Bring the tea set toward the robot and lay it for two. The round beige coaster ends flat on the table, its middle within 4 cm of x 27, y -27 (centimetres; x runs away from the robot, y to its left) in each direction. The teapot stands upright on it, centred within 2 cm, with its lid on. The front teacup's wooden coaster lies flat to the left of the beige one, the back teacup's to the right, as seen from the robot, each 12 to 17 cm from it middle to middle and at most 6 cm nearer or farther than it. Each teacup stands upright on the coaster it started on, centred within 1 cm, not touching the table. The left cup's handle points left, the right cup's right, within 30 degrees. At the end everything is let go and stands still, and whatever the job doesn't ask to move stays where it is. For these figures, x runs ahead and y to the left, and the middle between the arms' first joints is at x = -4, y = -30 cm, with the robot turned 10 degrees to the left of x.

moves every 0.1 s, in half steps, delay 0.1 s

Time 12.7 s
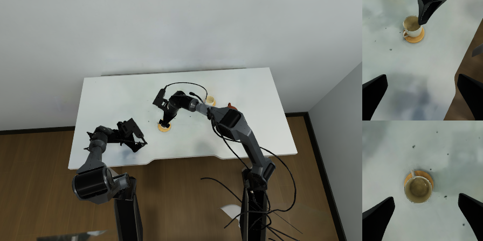C563 R479745381473596509537502593099 L447732350546582534559501419100

R642454585498552496500
R641462583500552496500
R643468583500552496500
R643478581500552498500
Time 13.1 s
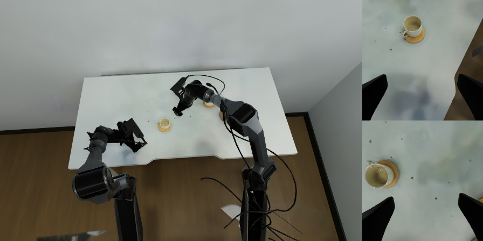C563 R503739395479597514563502577099 L447732350546582534559501419100

R643486581500554498500
R637502578500552498500
R631514576502550498500
R611530567502542498500
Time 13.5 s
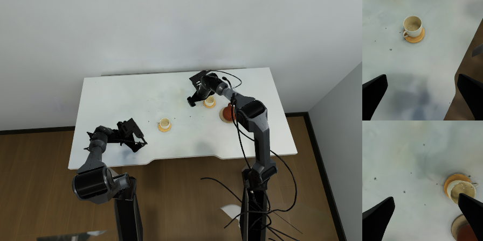C563 R524740407486598517582502557099 L447732350546582534559501419100

R592544557502534498500
R564544540502524500500
R542536527502516500500
R524514517504508500500
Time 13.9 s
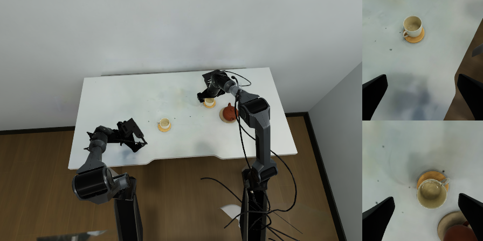C563 R537748415490598518591502541099 L447732350546582534559501419100

R514500512504506500500
R511492511504504500500
R511490511
R511490511
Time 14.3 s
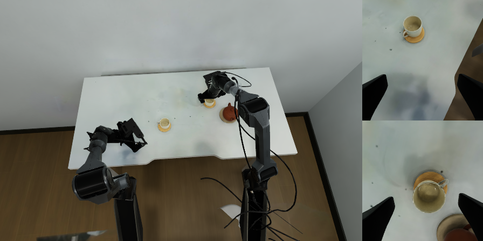C563 R538750415490598518591502541099 L447732350546582534559501419100

R511490511
R509490509
R507492507
R505492505
R500492504
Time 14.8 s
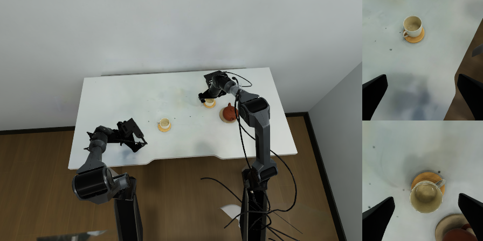C563 R539750416491598519592501540099 L447732350546582534559501419100

R500492502
R498494502
R498494502
R498494502
R500496502
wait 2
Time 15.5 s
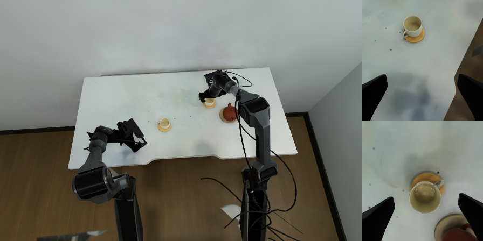C563 R539749416491598519592501539099 L447732350546582534559501419100

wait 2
R500506500
R500510502
R500516502
R500522502
R500524502
R502530500
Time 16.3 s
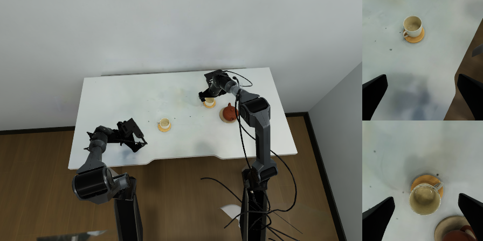C563 R539749417490597521592501539099 L447732350546582534559501419100

R504534498
R503532496
R501534496498502498500
R501536494
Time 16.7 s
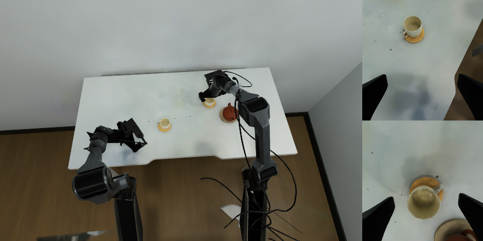C563 R539751418490597522592501539099 L447732350546582534559501419100

R503536494
R503538492
R503540492
R503538492
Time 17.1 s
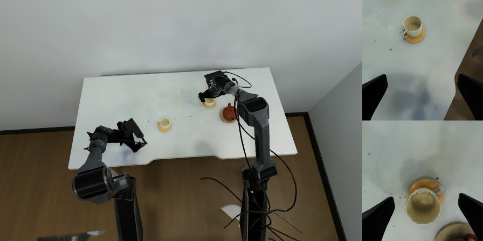C563 R539753419490597523592501538099 L447732350546582534559501419100

R505538491
R505540491
R505538491
R505538489
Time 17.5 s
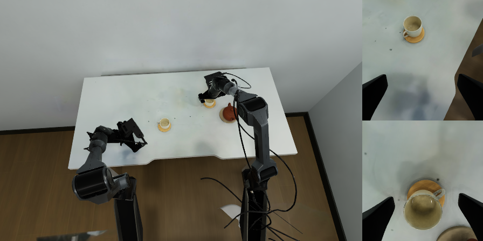C563 R539755419490597523592501538099 L447732350546582534559501419100

R505540489
R503536490
R503538490
R505540489
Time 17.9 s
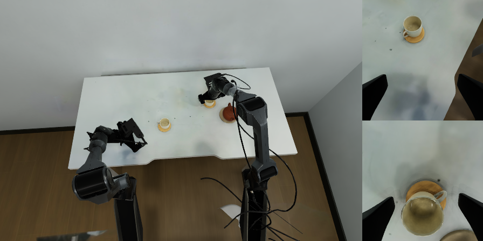C563 R539758419490597523592501538099 L447732350546582534559501419100

R505536489
R505534489
R505534489
R504534487
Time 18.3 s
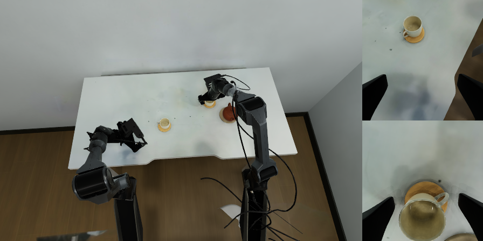C563 R539760419490597523592501538099 L447732350546582534559501419100

R504536485
R506536483
R506536483
R506536483
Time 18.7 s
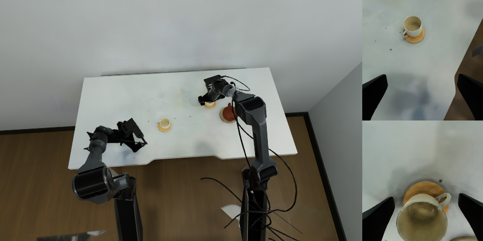C563 R539762419490597523592501538099 L447732350546582534559501419100

R506536483
R506536483
R506536483
R500500500500500500500
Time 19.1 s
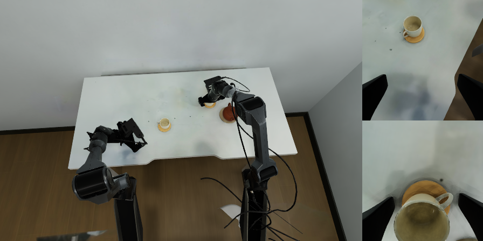C563 R539763419490597524592500539099 L447732350546582534559501419100

R500500500
R502504498
R501506496
R501508494498500498485
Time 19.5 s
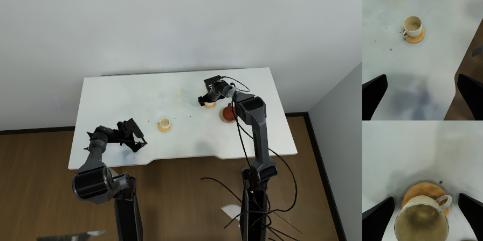C563 R539763420489596525592500539099 L447732350546582534559501419100

R501508492498500498485
R501508492498500498485
R501508492498500500492
R501506494498500500489
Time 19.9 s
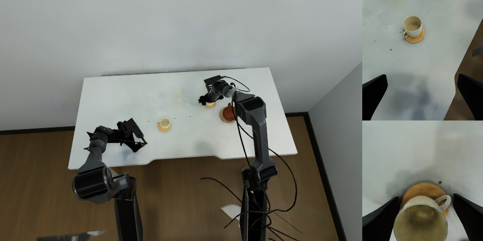C563 R539763420490596525592500538080 L447732350546582534559501419100

R501506494498500500492
R500502496498500500488
R500502498498500500490
R500502498498500500491
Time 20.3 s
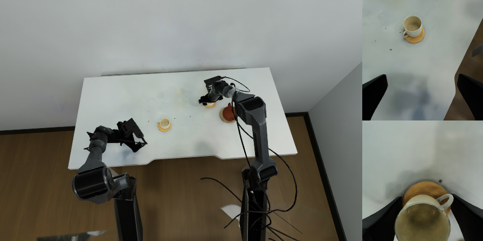C563 R540763419490596524592500538072 L447732350546582534559501419100

R500502498498500500491
hold
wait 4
R500496498
R500490500
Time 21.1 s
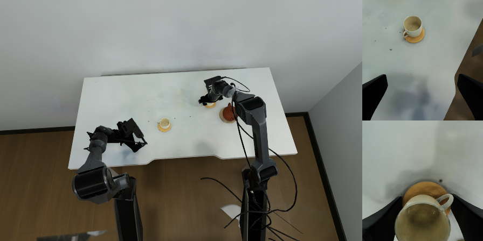C563 R539763419490597524592500538072 L447732350546582534559501419100

R497480492500504500490
R494470487502510500490
R488462469502522502490
R482456456504532501490
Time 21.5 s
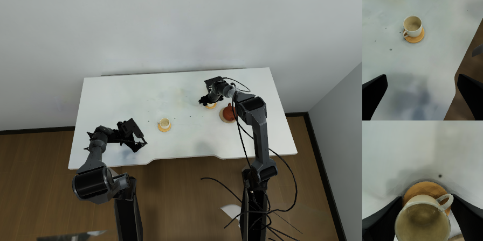C563 R540762417491597522594501535072 L447732350546582534559501419100

R476464437504544501490
R474472425504554501490
R482482418506562503490
R488486417506566503490
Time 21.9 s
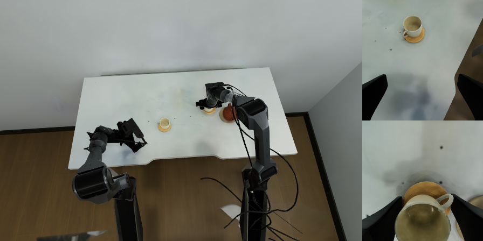C563 R537759405499598522599499510072 L447732350546582534559501419100

R498486418509568505490
R504486419509568505490
R516488419507568505490
R526490418507568505490
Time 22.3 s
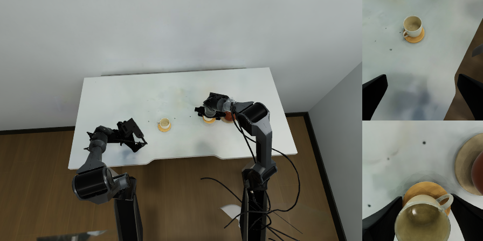C563 R538758390508597522596499472072 L447732350546582534559501419100

R533494425506562503490
R538498431504556501490
R532504448504544501490
R527508458504534501490
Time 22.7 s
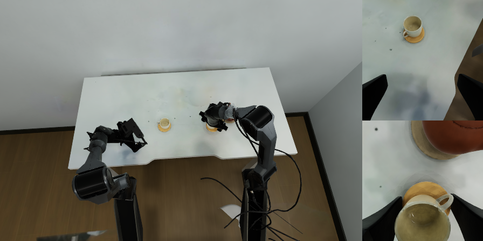C563 R543758377515597520580500440072 L447732350546582534559501419100

R515514476504520501490
R505516491504510501490
R496516502
R494518503
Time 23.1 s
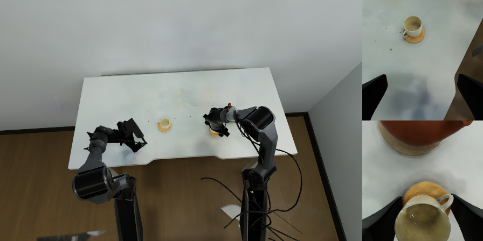C563 R547760373518597518571500430072 L447732350546582534559501419100

R496520500
R496518500
R496514500
R496510500
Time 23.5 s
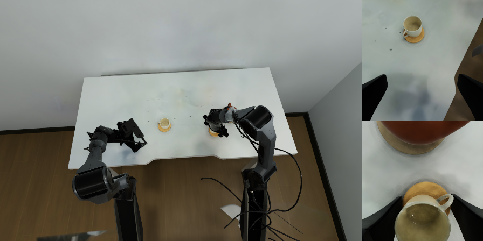C563 R546762373517597518571501430072 L447732350546582534559501419100

R496506500
R498504498
R498502498502496502529
R498502498502496502529
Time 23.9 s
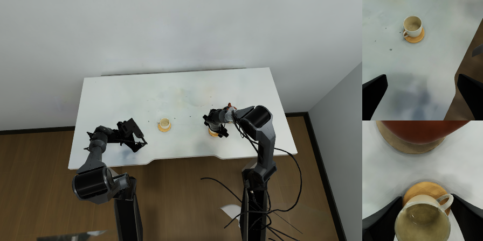C563 R546763373517597518571501430072 L447732350546582534559501419100

R496500500502496502519
hold
hold
hold
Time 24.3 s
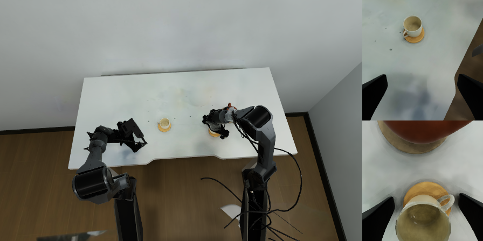C563 R546763373517597519572501431099 L447732350546582534559501419100

hold
hold
hold
hold
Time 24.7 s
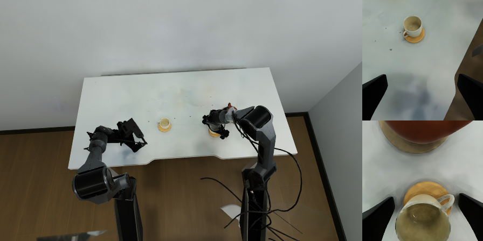C563 R546763373517597520573502432099 L447732350546582534559501419100

R500494498
R502486498
R502468498
R502448500
R508426503500498496500
R515412508500494496500
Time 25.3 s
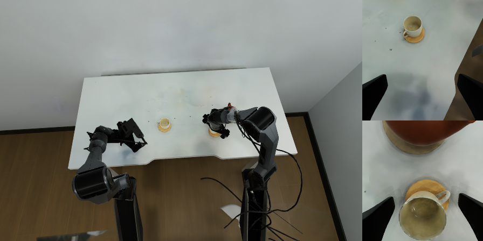C563 R546760373515597520573503431099 L447732350546582534559501419100

R530404527505482495500
R545404539509472495500
R568418558515460490500
R581432570518450486500
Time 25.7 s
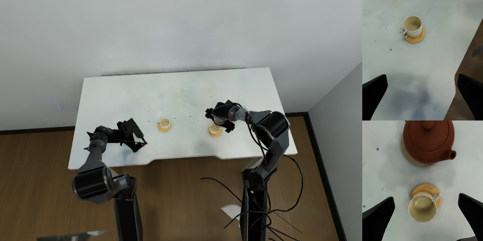C563 R550745377514596525580505440099 L447732350546582534559501419100

R579462571518450484500
R569482566518452484500
R544498549515466488500
R529504535511476493500
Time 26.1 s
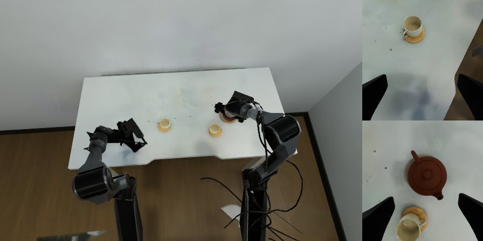C563 R562740386513592536592502461099 L447732350546582534559501419100

R515502522505486495500
R508498515504492498500
R505498509
R505498507
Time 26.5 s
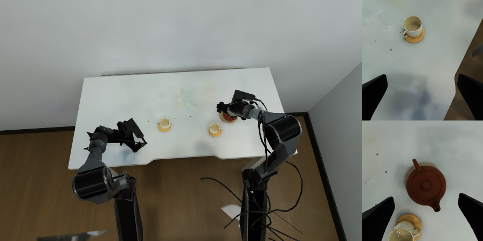C563 R564741389512591540595502468099 L447732350546582534559501419100

R505498505
R505498505
R505498505
R502498504
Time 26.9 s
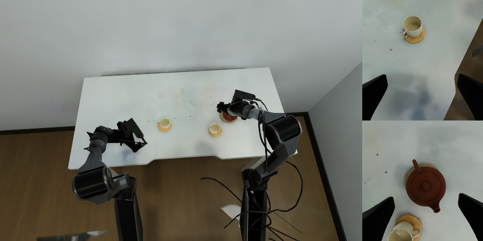C563 R565741389512591541595502469099 L447732350546582534559501419100

hold
hold
hold
R501506506
R501516508
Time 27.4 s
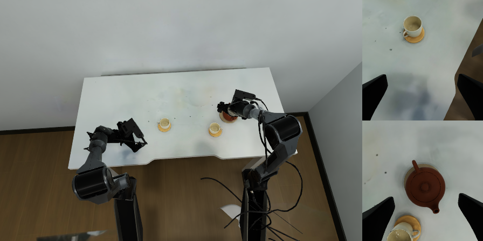C563 R565741389512590541595501469099 L447732350546582534559501419100

R502534514
R502548520
R505558522
R505562522
